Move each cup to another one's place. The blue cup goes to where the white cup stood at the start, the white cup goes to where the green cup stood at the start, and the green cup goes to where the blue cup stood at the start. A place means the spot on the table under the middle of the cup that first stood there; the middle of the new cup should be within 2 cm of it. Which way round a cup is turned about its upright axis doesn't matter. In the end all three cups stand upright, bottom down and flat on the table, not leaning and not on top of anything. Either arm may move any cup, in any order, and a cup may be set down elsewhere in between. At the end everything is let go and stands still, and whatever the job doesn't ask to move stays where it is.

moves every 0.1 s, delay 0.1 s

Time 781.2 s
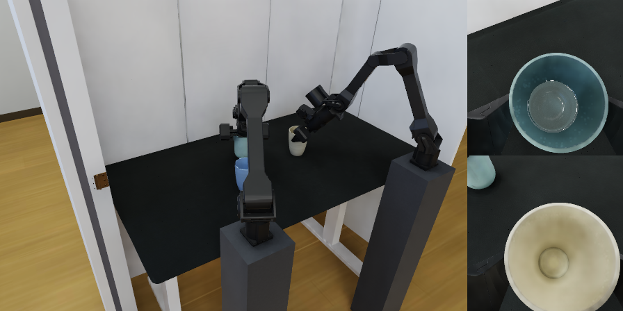C533 R564683566449577537559500581073 L511682562498577564600500503067

R500500499500500500494 L500500500500500500488
R500500500500500500494 L500500500500500500494
R500500500500500500504 L500500500500500500494
R500495500 L500496500500500500494
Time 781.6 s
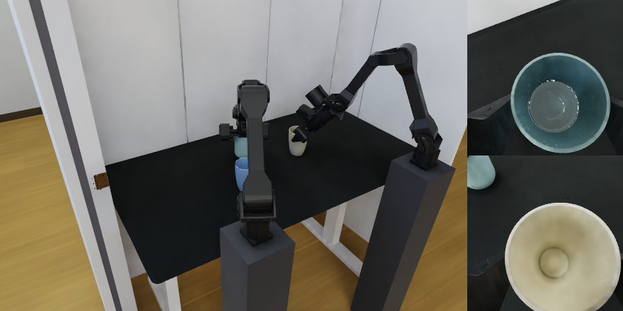C533 R564683566449577537559500581073 L511682562498577564600500503065

R500492500 L500492500500500500504
R500488501 L500487500
R500486500 L500484500
R500484500 L500483501
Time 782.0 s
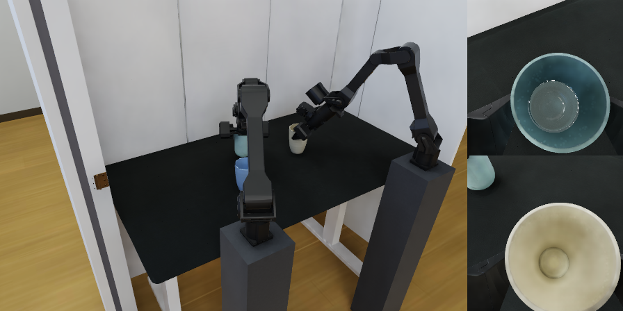C533 R564679566449578537559500581073 L511678562498577564600500503065

R500484500 L500484500
R500485500 L500483500
R500489500 L500487501
R500495499 L500494500
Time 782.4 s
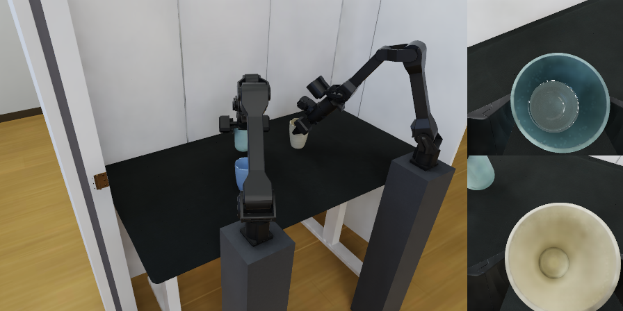C533 R564673566449578537559500581073 L511673562498577564600500503065

L500498501
hold
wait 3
L490500496500498500500
L466503484500493500500
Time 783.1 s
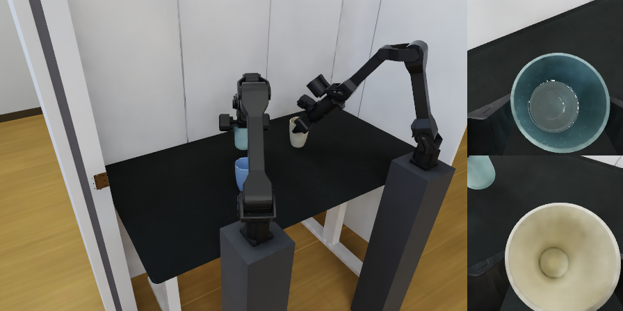C533 R564673566449577537559500581073 L510672562498577564600500503065

L440505469500487500500
L428507458500484500500
L437507457500485500500
L458505468500490500500
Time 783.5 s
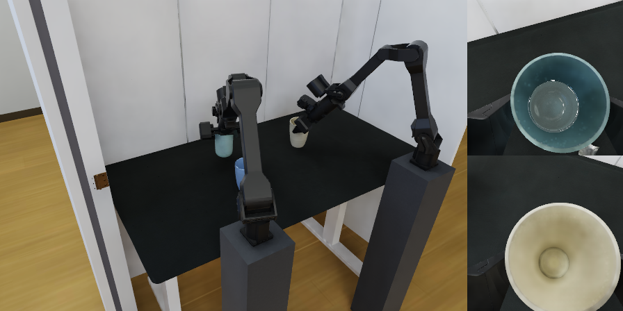C533 R564673566449578537559500581073 L485674547485577562597500523065

L484502486500496500500
L498499497
hold
hold
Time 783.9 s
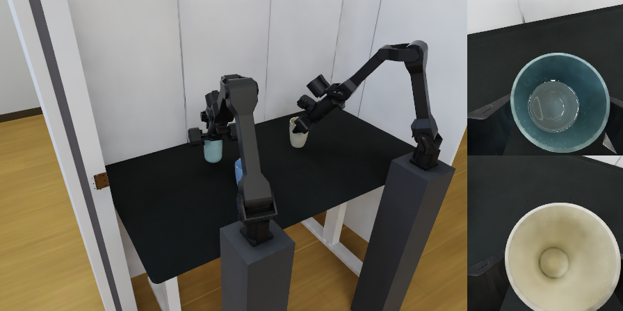C533 R564673566449578537559500581073 L481675544483577562597501526065

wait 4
L500506500
L499512500
L500516501
L500512500
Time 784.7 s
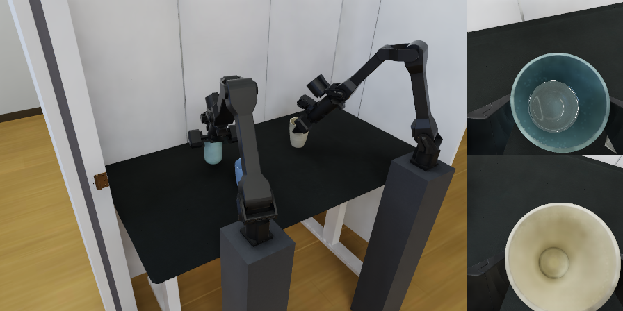C533 R564673566449578537559500581073 L481678544483577562597500526065

L500509500
L500510500
L500509500
L500506500
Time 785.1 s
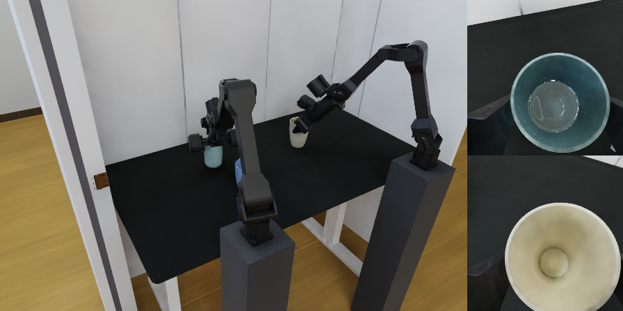C533 R564673566449578537559500581073 L481682544483577562597500526065

L500503500500500500521
L500502500500500500521
L500501500500500500513
hold
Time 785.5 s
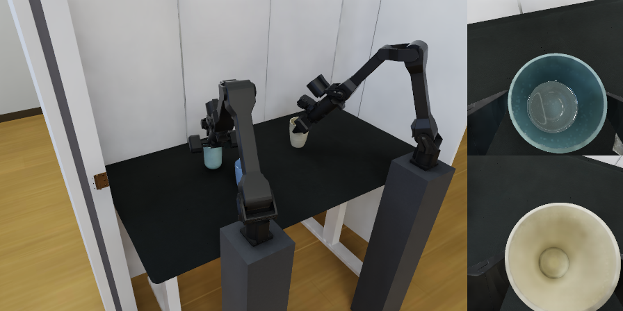C533 R564673566449578537559500581073 L481682544483577562597500526086

hold
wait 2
L501496496
L502492492
L503488490
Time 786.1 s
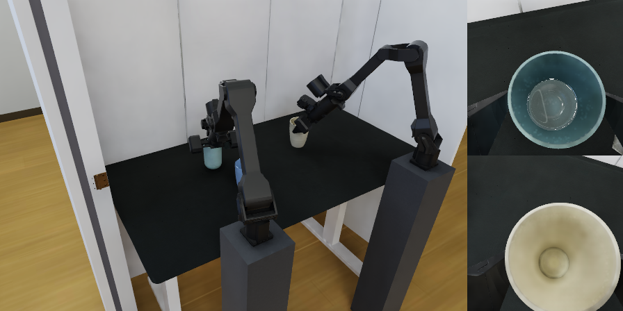C533 R564673566449578537559500581073 L482681543483577562597500526086

L502488490
L502488491
L502491493
L503490493
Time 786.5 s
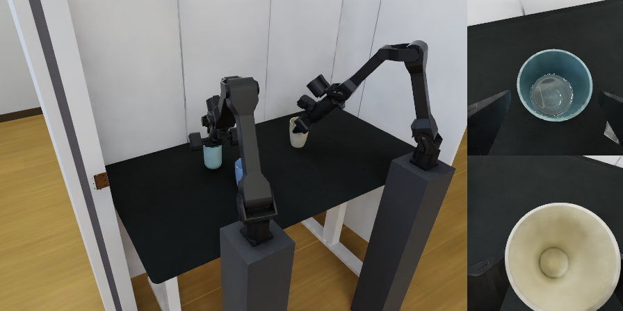C533 R564673566449578537559500581073 L482676539483577562597500526086

L502489491
L503488490
L503489490
L502489491
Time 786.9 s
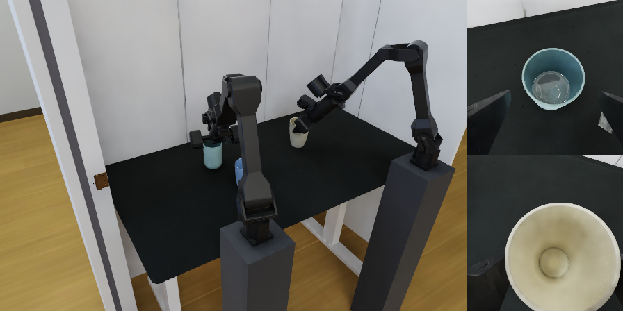C533 R564673566449578537559500581073 L483672536483577562597500526086

L502488491
L502489492
L502494496
L501498498
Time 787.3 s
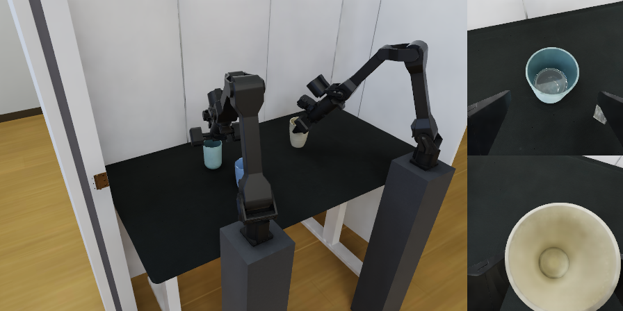C533 R564673566449578537559500581073 L484668533483577562597500526086

hold
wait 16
L486500493500496500500
L458501480500489500500
L451501475500487500500
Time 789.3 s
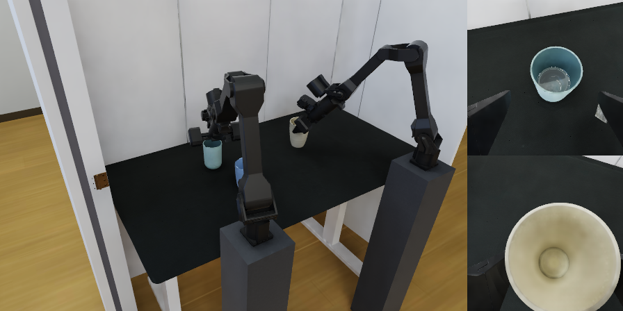C533 R564673566449578537559500581073 L480668531481577561596500529086

L472500485500492500500
L495500496
hold
hold
